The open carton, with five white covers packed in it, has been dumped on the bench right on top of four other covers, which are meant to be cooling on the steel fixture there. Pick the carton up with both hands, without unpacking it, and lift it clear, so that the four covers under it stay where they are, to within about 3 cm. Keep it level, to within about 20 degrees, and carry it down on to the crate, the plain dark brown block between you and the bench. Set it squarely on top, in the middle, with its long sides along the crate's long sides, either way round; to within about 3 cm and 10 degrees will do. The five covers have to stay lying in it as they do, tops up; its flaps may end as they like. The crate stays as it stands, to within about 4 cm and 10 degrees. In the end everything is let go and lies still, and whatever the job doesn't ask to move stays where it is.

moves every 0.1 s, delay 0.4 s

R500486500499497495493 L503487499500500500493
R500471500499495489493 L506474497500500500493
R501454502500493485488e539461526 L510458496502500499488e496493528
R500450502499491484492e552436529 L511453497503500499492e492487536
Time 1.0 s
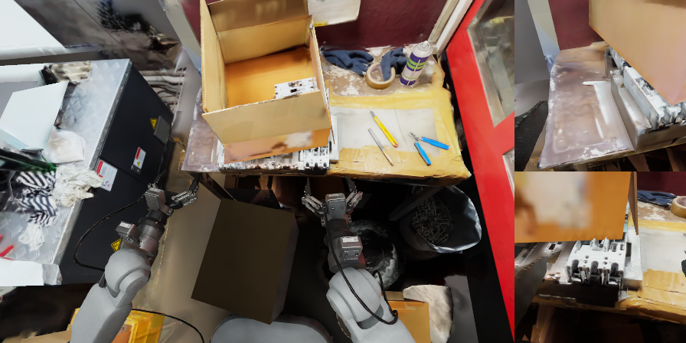C565 R514671320495531595600501505101e561679172 L414666329525528593597499475101e339680195

R502448504499491482488 L513453497503501501488
R501450504499492482491 L514454497502501501492
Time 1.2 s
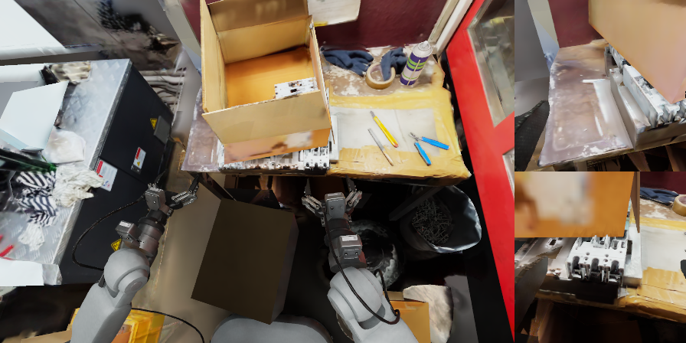C565 R514669319494533594600497508098e564676174 L414664329524529592597499475097e339680196

R502451506499492482488e532407518 L513453499502501501488e485465548
R504451507499491482491e521409511 L513453501502501501492e488462548
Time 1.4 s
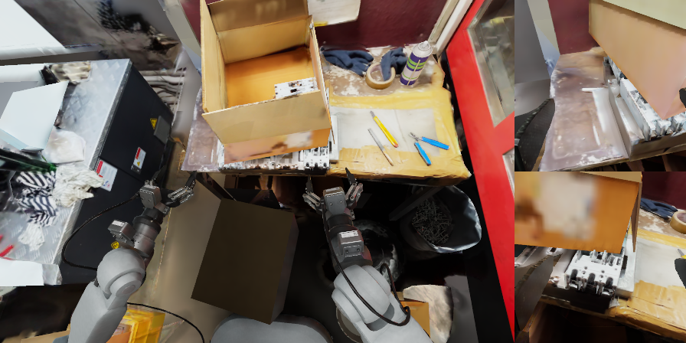C565 R514661319492535593598487514091e572668179 L416656328524528593597498476090e339679202

R506450509499491482488e511415505 L513453503503501500488
R509445510498491480491e504401502 L514453504503501500492
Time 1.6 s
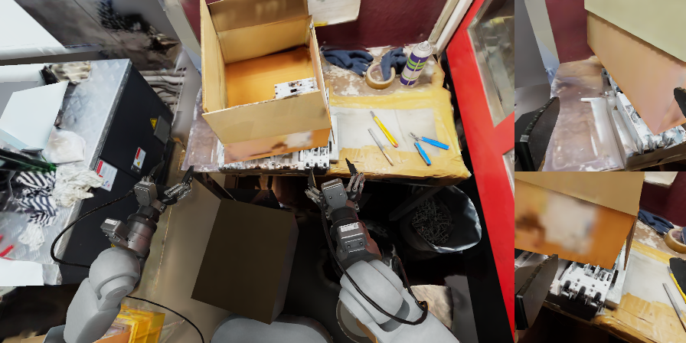C565 R514651320490537592595475520085e581651185 L418647328524528593597498475084e337675210

R511455508498494484495e501417498 L508472503502501500495e495470527
R518444509498493480491e496402493 L507471504502500501492e498471526
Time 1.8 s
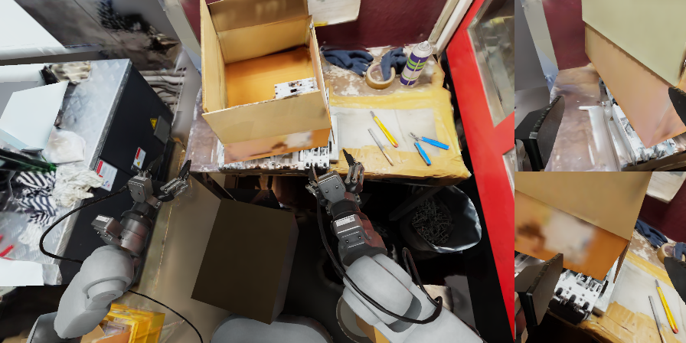C565 R513643321488539591590465526078e587635189 L420639328524528593597499475077e334669220

R524432511498492475493e487381486 L509468505500500501492
R528438509498495478495e486395483 L508471504502500500494
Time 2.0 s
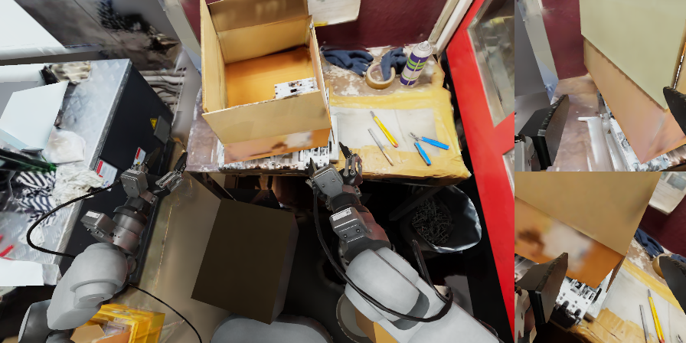C565 R512638322486540591586459531071e588625191 L423630328525526593597499474071e334663228

R535446507499499481500e487411478 L502488503e500490508
R541455504500502485500e489429474 Le496493501
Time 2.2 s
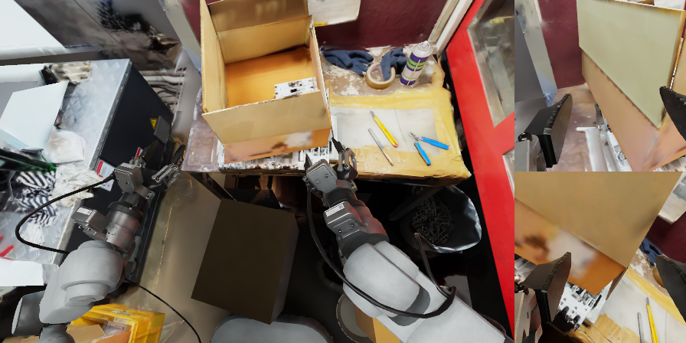C565 R509635323484541590582455535068e589619193 L424624328526525593597499474067e334658234

R540465502501504489500e491450474
R531476501501504494500e494471480
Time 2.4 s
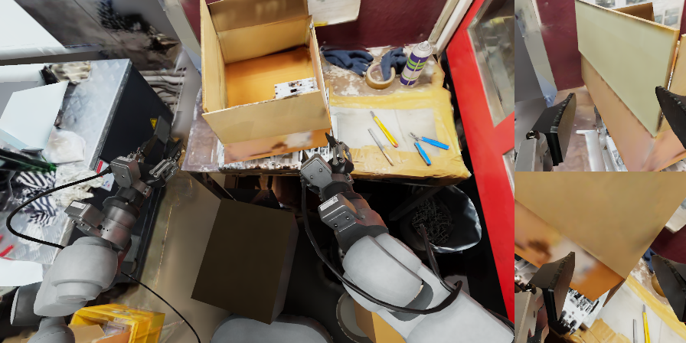C565 R506631324481543588578451540062e588611195 L426618329525525593597499474061e335654240

R514488501
hold
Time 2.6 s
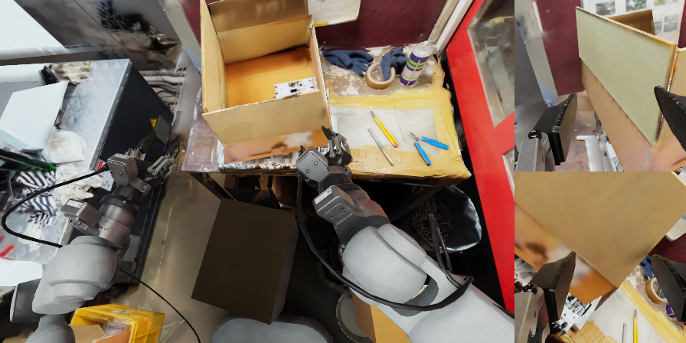C565 R507626325481544588572446543062e587601195 L426616330525524594597500474061e335653241

hold
hold
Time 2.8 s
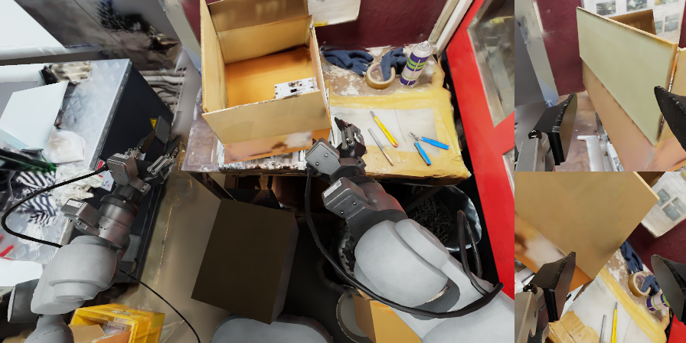C565 R514620326487545588570441541062e586593191 L426616330525524594597500474061e335652241

hold
hold
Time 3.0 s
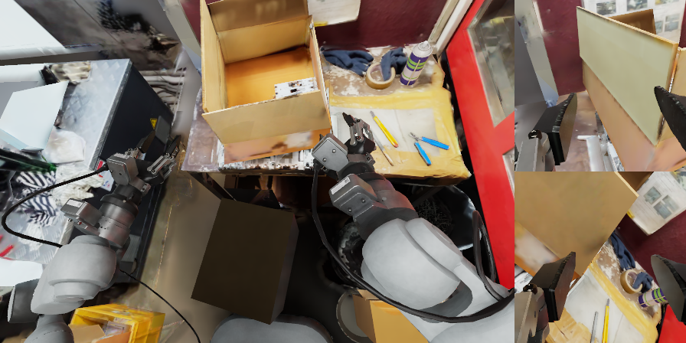C565 R516619326488545589570440540062e586591189 L426616330525524594597500474061e335652241

R510503505499496493500 L503494510498498501500
R521506511498493486500 L506488520496496501500
R530506516498493483494 L509483525497495501495e518473535
R530506516498492483494e492476500 L508484525497495502495e516469531
R529507517498492483493e489472502 L509486525497495502494
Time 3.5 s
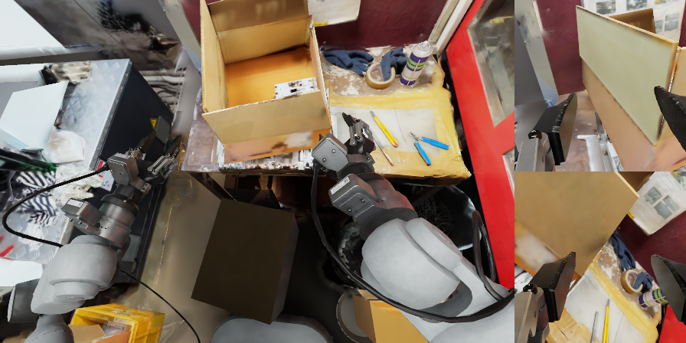C565 R516619326487545588568439541062e585591189 L427616330525525594597500475061e336652242

R531507518498492482500 L510486525497495501500
R527509519497491483495 L512490523496496501495e518470523
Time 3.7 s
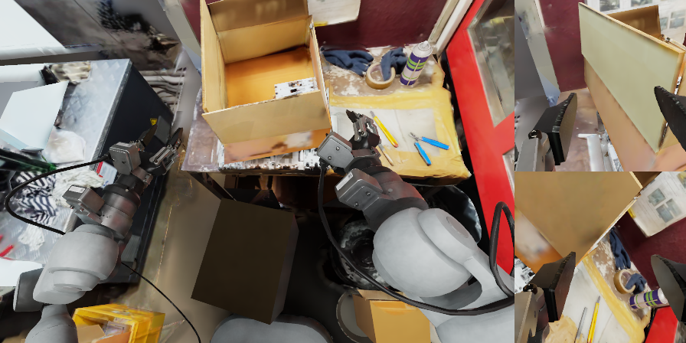C565 R520621328487548587558432546061e585589189 L428614335522528593597499478060e339649249

R526510520498491483500 L512490523496495501500e514464520
R524512522498491483500 L511490524497494502500
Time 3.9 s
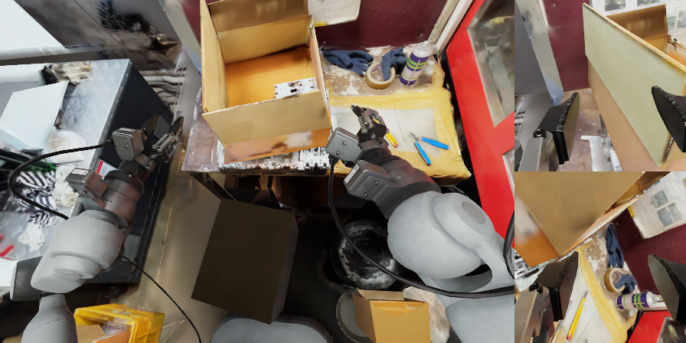C565 R524622332487550586546426550057e583585189 L429611339518531593598500481056e343643255

R522515522497491484500 L514493522497495502500
R519514524497490484500 L513497521497496502500e515471513
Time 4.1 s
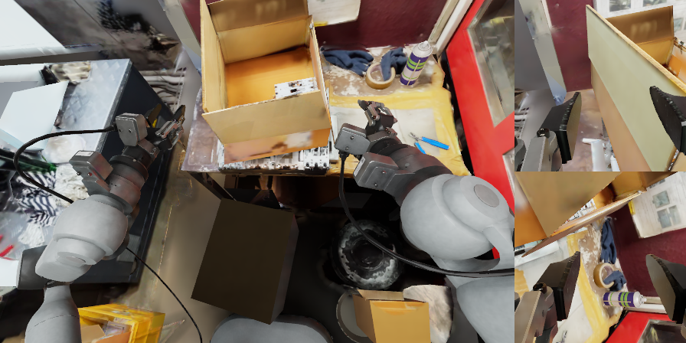C565 R529624335487553584532422554054e581580191 L432609344515534593599500484053e347639260

R517515525497490484500 L511496522497496502500
R515515526497490484500 L510497522497496501500
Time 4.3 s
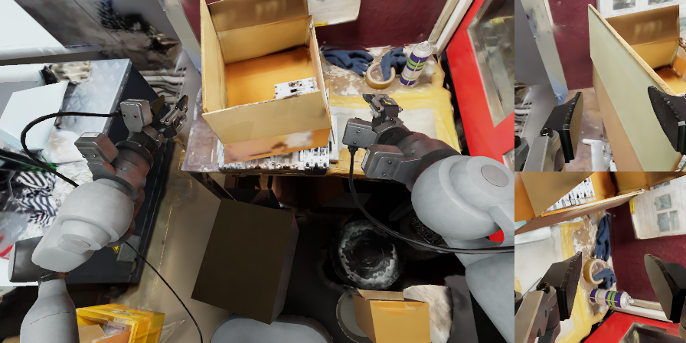C565 R533625339488555583518419556052e579576194 L434607349511536593599500488051e350633264

R512515526497489484500 L510498521497495501500e515473509
R509515526498489484500 L508500520497495501500e512470506
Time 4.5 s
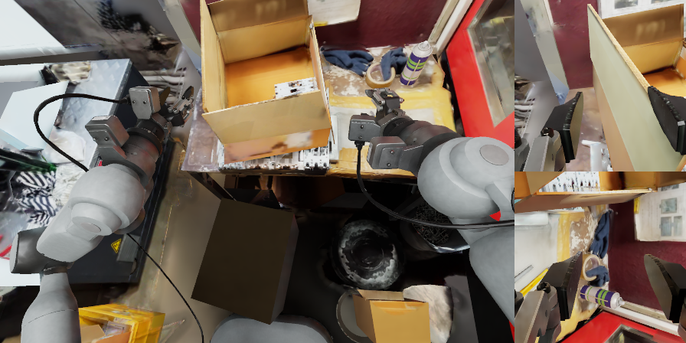C565 R536628344488557581504419558052e576572198 L437607353508538592600501491051e355628268

R507515526498489484500e486499532 L507499520498496502500
R503515526498488485500e485501533 L505501520497496502500
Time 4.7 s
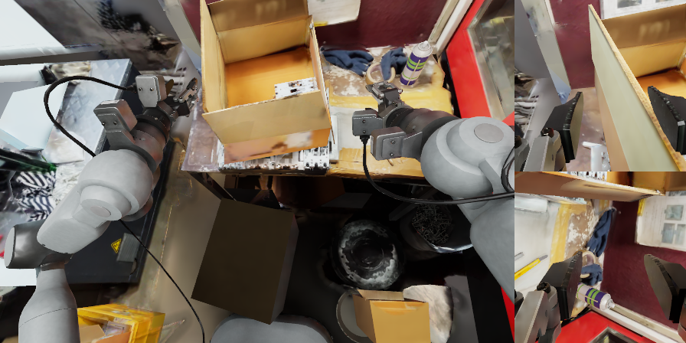C565 R538630349488560579489420559052e573569204 L439606357506540591600501493051e358623270

R499512528498488485500 L505503519497496501500e512478503
R496511527498488485500 L503502519497496501500e508474501
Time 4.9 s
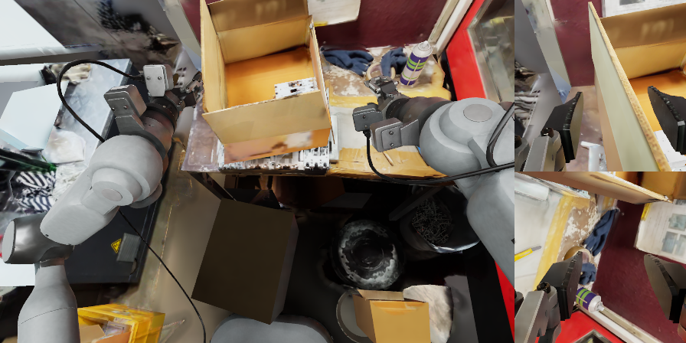C565 R540633354488562577475423559052e569567210 L441606361503543590600501496051e361619272

R494511526498487486500 L500501519498496502500
R493511524498487486500 L500502517498497501500
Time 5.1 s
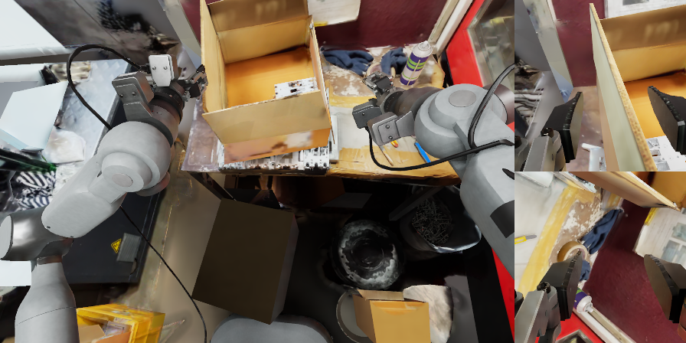C565 R541637359489565575461427557052e566566216 L443606365500544590600502499051e364614274

R491511524498487486500 L500504516498497501500e507481500
R487510522498486486500 L499503516498497501500e506476499
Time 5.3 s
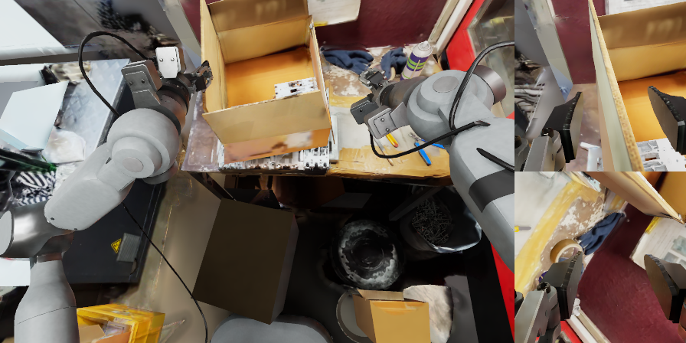C565 R540639364490567573448433554052e562565223 L444607369498547588600502501051e367611275

R487510520498486486500 L498501516499497502500
R485509518498486486500 L498502515498497501500
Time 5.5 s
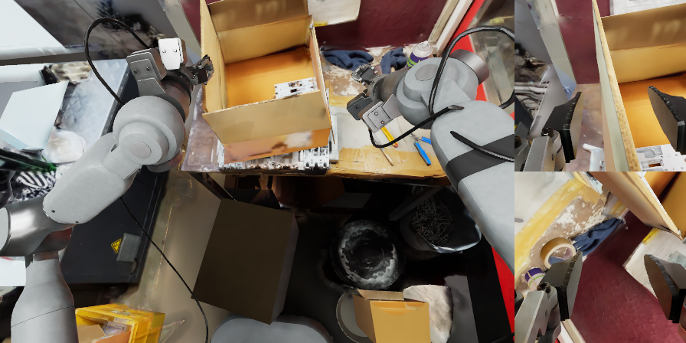C565 R538641368489569571437440549052e557565229 L444607372495548588600503503051e368607275

R484509516498486487500e483509522 L499504513498497501500e508482499
R484510514498486487500e484510520 L499503512e506477497
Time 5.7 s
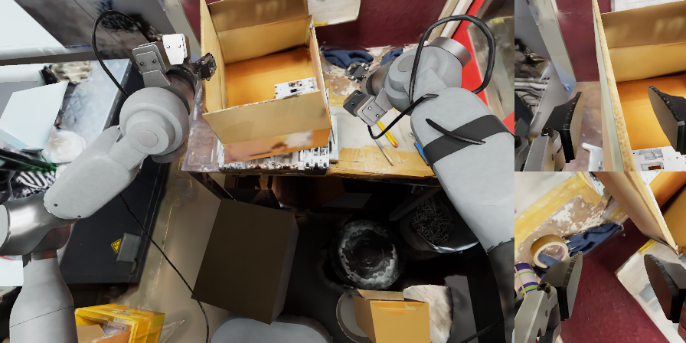C565 R535643373489571569426448542052e552566235 L444608375494550587600503505051e370604275

R483508513498486489500 L497499511500498501500
R487504508499491493500 L497500507
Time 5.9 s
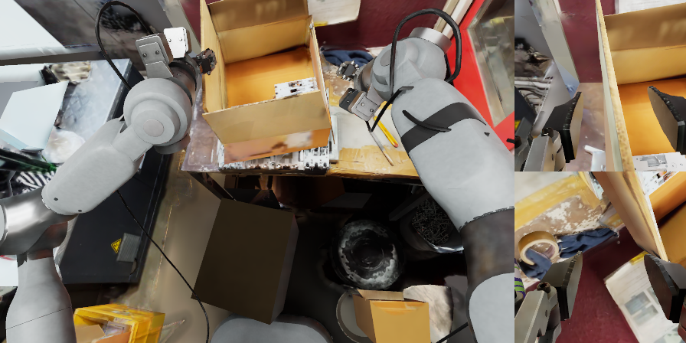C565 R532645376489573567417456534052e547567240 L444609378492550586600504507051e372601275

R491503507500493494500 L500501505499499501500e504484497
R491505506499492493500 L500501504e504480495
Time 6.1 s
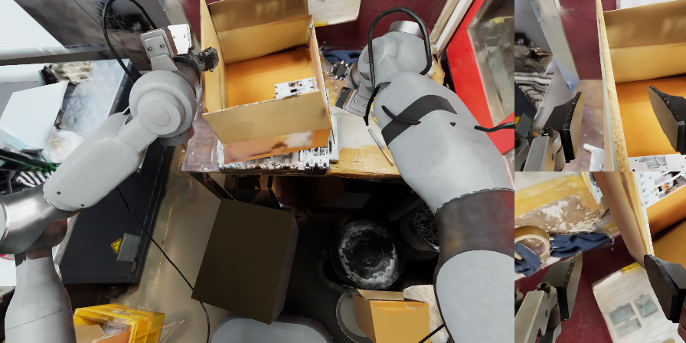C565 R529647379490575565410466526052e543568244 L444610381491552585600504508051e374598275

R489506506498491493500 L498498505
R494504504499494495500 L498500503500499500500
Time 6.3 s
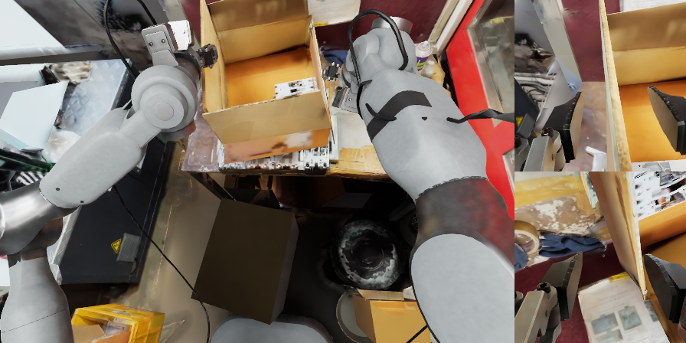C565 R525649381490577563405473518052e540570247 L444610383490552585599505509051e374595275

R497503504500495496500 L499501502e503487496
R495503503499494496500 Le503484495
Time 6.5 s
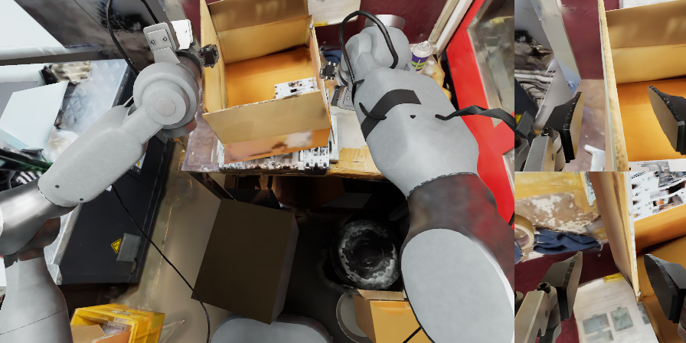C565 R524649382490577563404477513052e538570248 L444611384489553584599505509051e375593274

R494504503499494495500 L498497502
R495503504499494495500 L500499502500499501500
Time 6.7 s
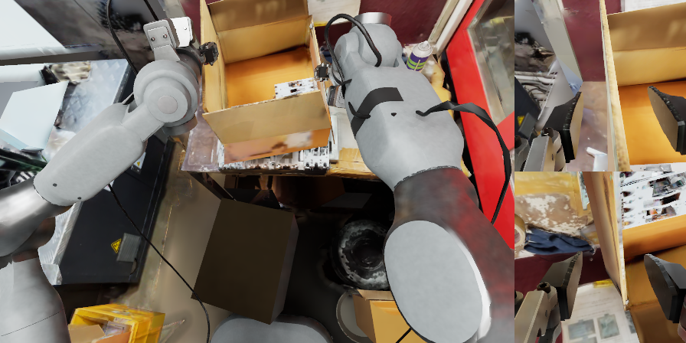C565 R521650383490578561402481507052e536571250 L444610384489552584599505510051e375590274

R495504503499494495500 L501501502
R498503502500497497500 Le503491497
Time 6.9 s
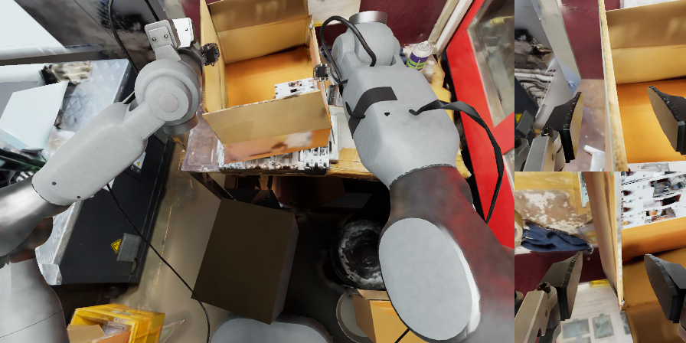C565 R520650384489579561401484503052e535571251 L444611385489553584599505510051e376588273

R499502501 Le501491497
Re496499501 L498498500
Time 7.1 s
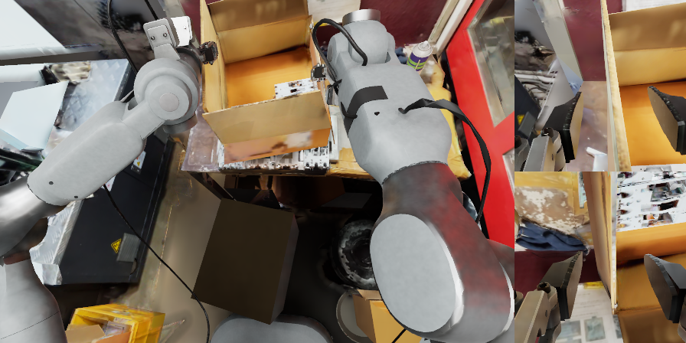C565 R519650384490579560401488499052e533572252 L443610385488553584599505511051e376586273

hold
hold
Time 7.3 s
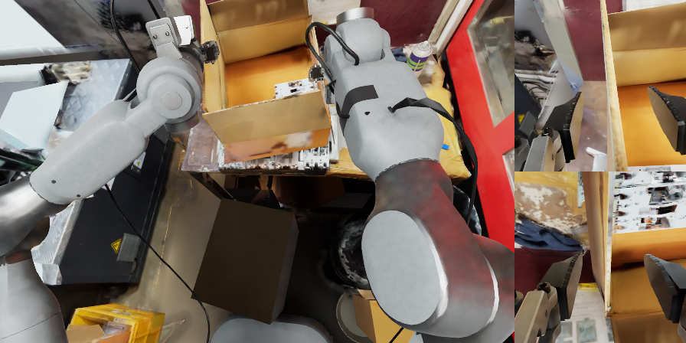C565 R518651385490580559401491495052e531572253 L444611385488553584599505511051e377586273

hold
hold
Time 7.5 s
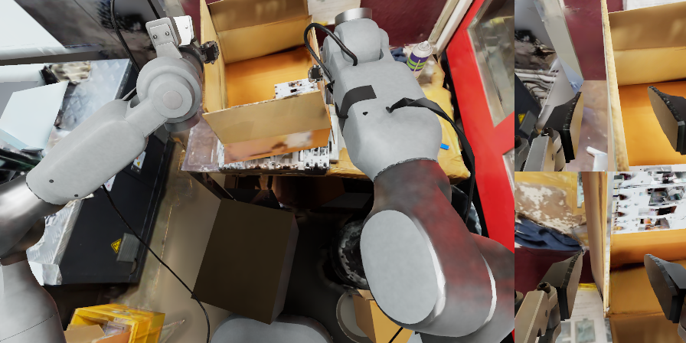C565 R518651385490580559401491495052e531572253 L444611385488553584599505511051e377584272

hold
hold
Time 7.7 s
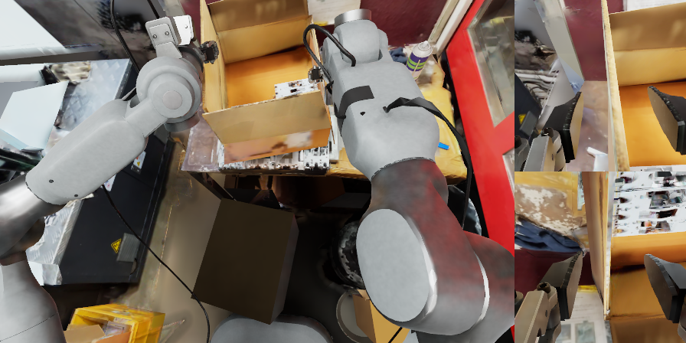C565 R518652384490580559400492495052e530572253 L443610385488553584599506511051e377584272

R500509501 L500508507
R500517503 L499515514
R500517501 L498514512
R500516500499500500493 L498513511499499500494
R500513501500500500493 L499510511500500500494
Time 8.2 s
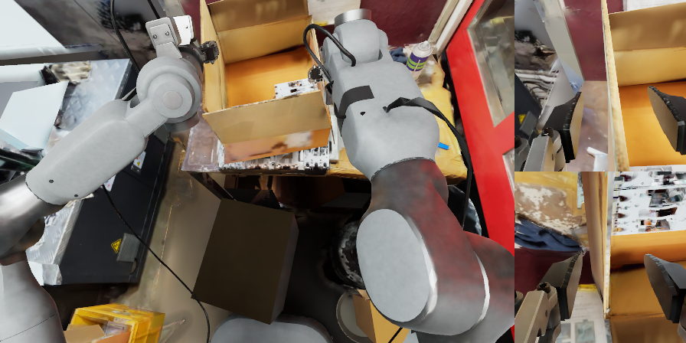C565 R518651385490580559401491495052e530572254 L444610386488553584599505511051e377584272

R499515501499500500495 L498512511500500500495e505500501
R499513500 L498512509e504499501
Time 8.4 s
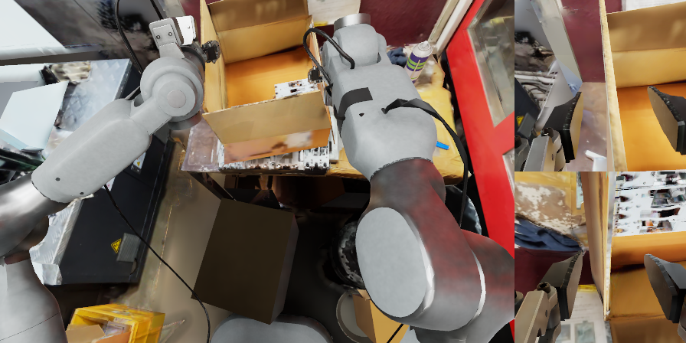C565 R518654386490580560401491495052e530573254 L443613388488553584599505511051e378585273

R499509500 L498506506
R499507500500499500486 L499503505500500500486
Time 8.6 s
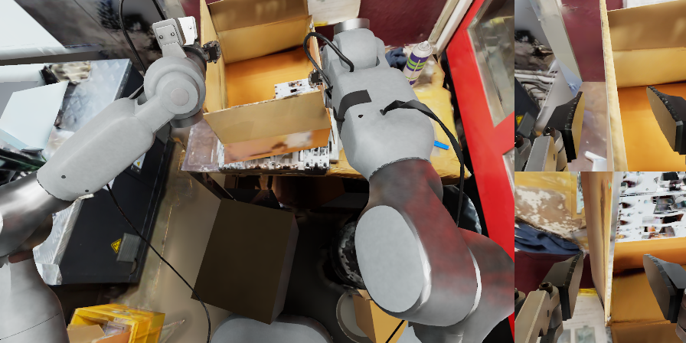C565 R518656386490580560401491495048e530574255 L444615390488553584599505511048e378586273

R500507501500499500486 L499504505500500500486
R500509500499500500489 L499506506500499501490
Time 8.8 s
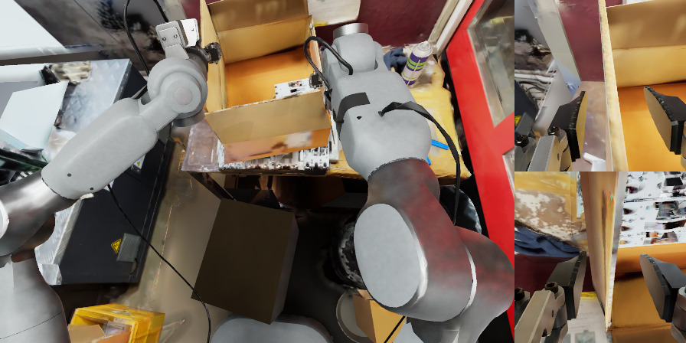C565 R518659386490580559401491495045e530575255 L443618392488553584599505511045e379587274

R501509500 L500508506
R500509500 L500507506
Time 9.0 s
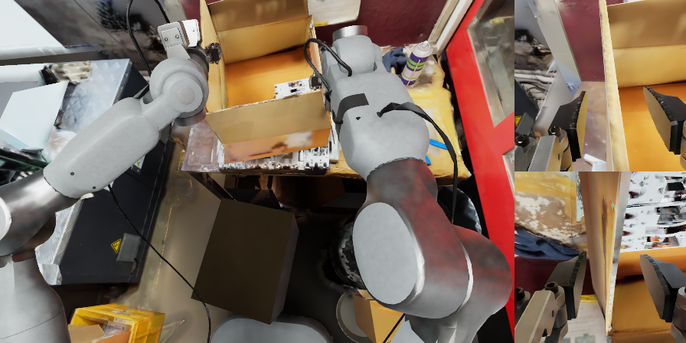C565 R517660386490580559401491495044e530576256 L443618393488553584599505511043e379587274

R499506500500500500469 L498505504500500500469
R499504500500500500470 L498502502500500500469
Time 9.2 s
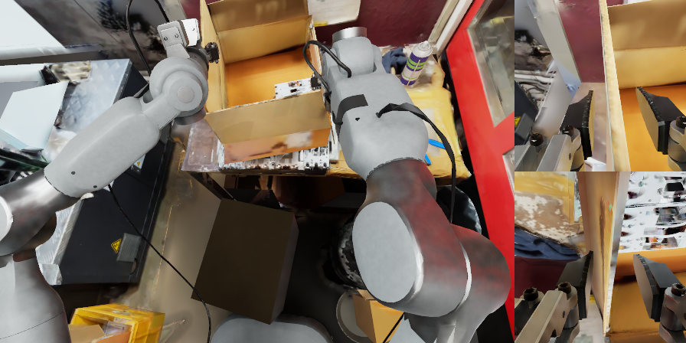C565 R517661387489580559401491494033e530577256 L443619394488553584599505511032e380587274

R499503499499500500480 L499501501500500500480
R497502499499500501486
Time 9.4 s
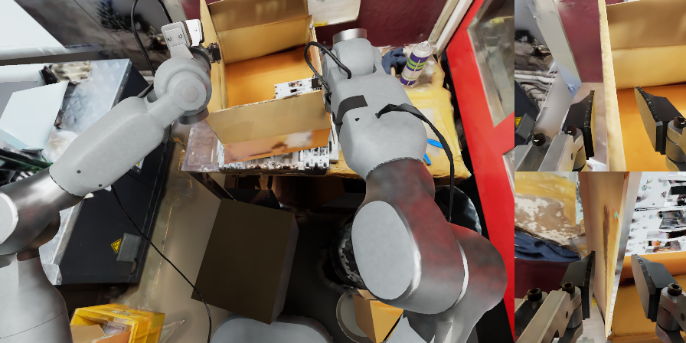C565 R517662387489580559401491495031e530577257 L443620395487553584599506511031e381587274

R497502499500500501486
R497502499500499501486
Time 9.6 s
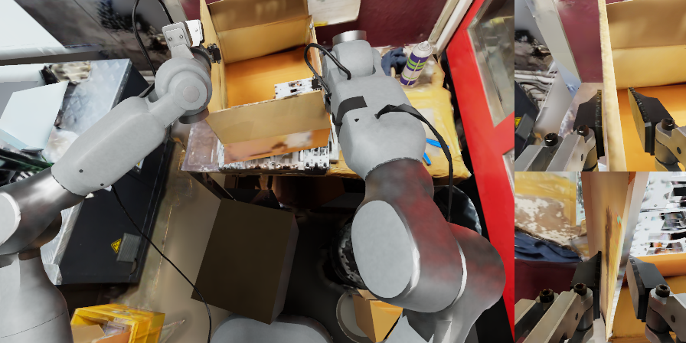C565 R518663387490580559401491495019e530578257 L443621396487553584599506511012e381588274

R497502499
R497501499
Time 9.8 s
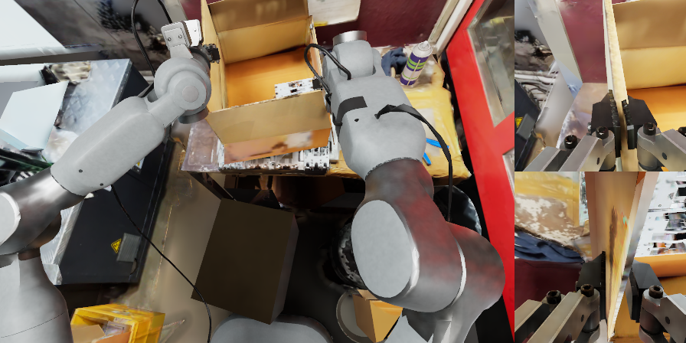C565 R518663387490580559400492495016e530578257 L442620396487553584599506512003e381588274

R498501499
R498501499
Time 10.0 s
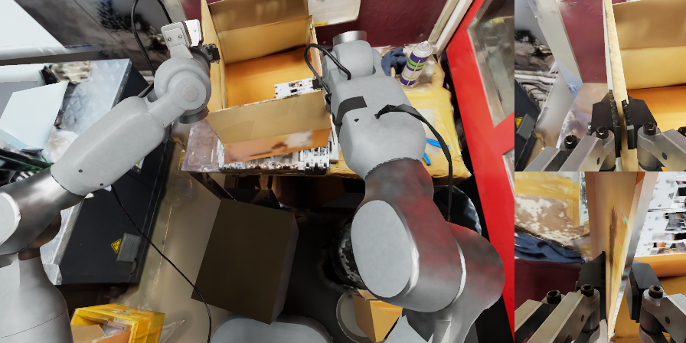C565 R518663387490580559400492495016e530578257 L442620396487553584599506512003e381588274

R498501499
R498501499
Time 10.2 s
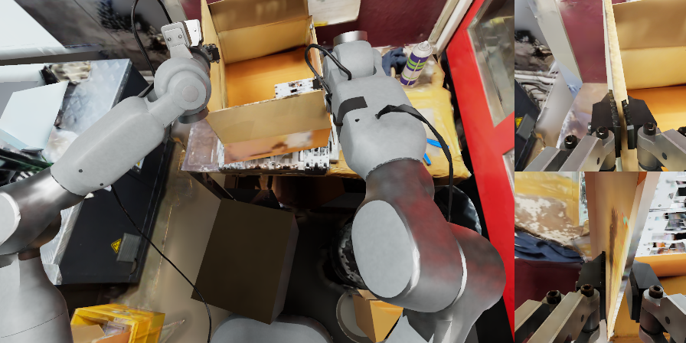C565 R518663387490580560401491495016e530578257 L442620396487553584599506512003e381588274

R498501499
R498501499
R498496499 L501496499
R498490499 L501491499
R498482499 L501483500
R499474502 L501475500
R499470505 L500471501
R498469506 L500470501
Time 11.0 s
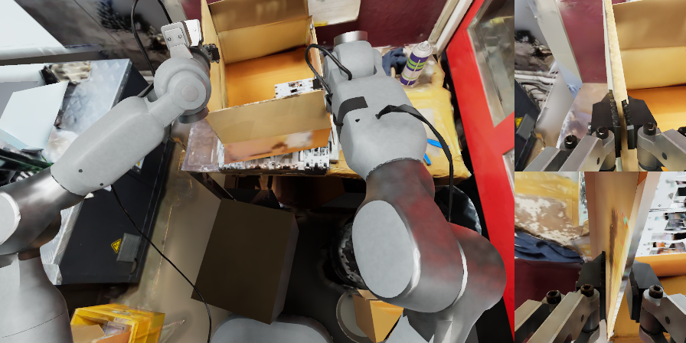C565 R518663387490580559401491495016e530578257 L442620396487553584599506511003e381588274

R499477505 L500479501
R499485505 L500486501
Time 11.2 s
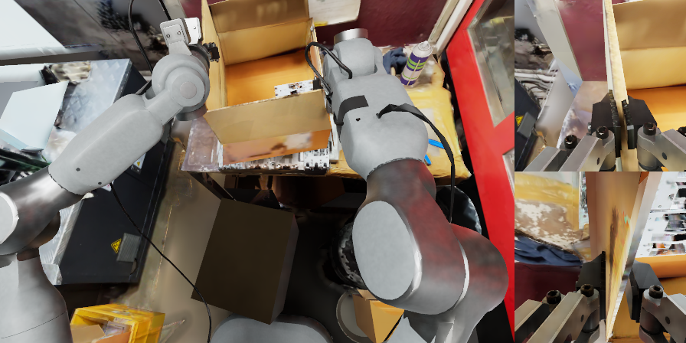C565 R518662385490581557401491495016e530577256 L442619395487554583599507511003e381587274

R498489505 L500491500
R498489505 L500491500
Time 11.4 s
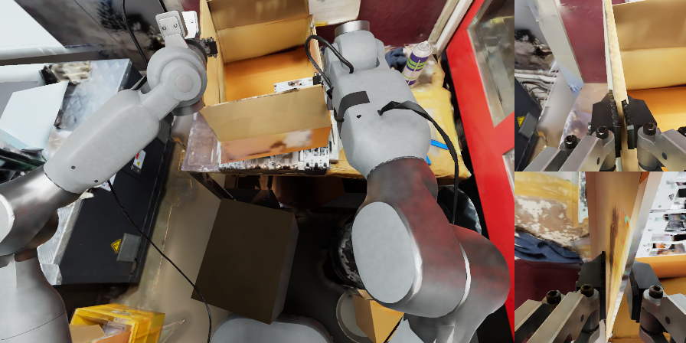C565 R518659385490581557401491495016e530576256 L442615396487554583599507511003e382585274

R498490504 L500491500
R498490504 L500491500
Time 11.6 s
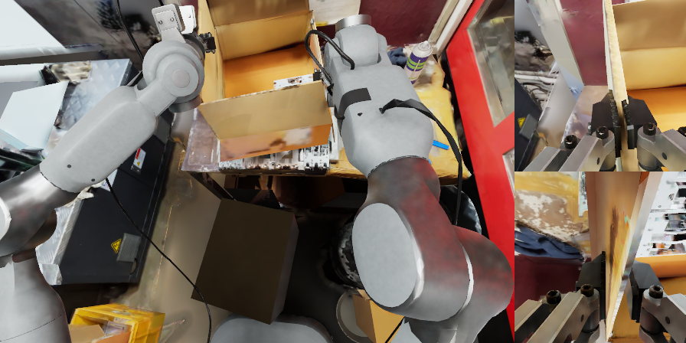C565 R518656385490581558401491495016e530575255 L442613396487554583599507511003e382584273

R498491504 L501492501
R499494503 L501495500
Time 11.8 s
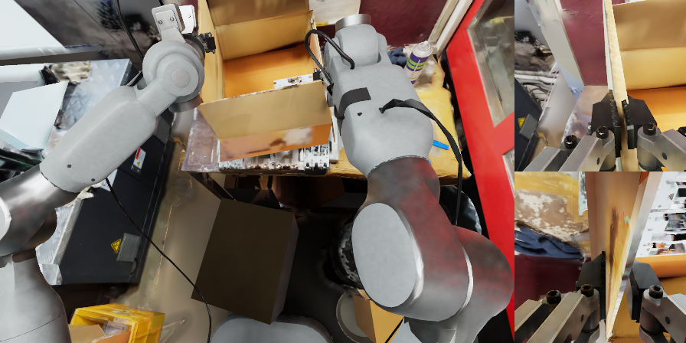C565 R518656386490581558401491495016e530575255 L442613396487554583599507511003e383584273

R499497502 L501498500
R499498501
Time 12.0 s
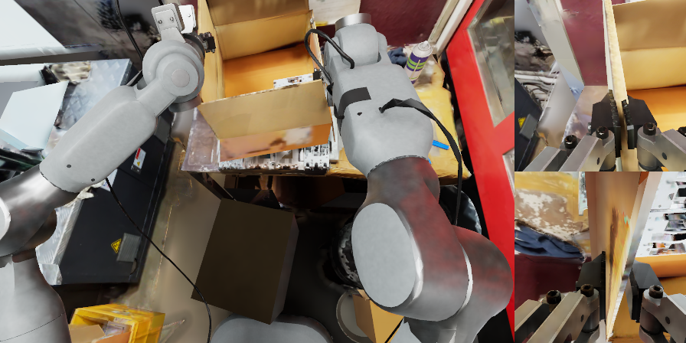C565 R518656386490581558401491495016e530575255 L442613396487554583599507511003e382584273

hold
hold
